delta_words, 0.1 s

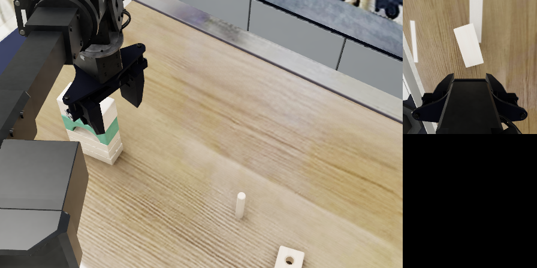R -94 460 364, -1 100 -1, 67 1 74, 46. Camera 584, 0 81 58, 100 0 0

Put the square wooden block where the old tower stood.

R right 54 down 13 near 35 cw 18 open 1
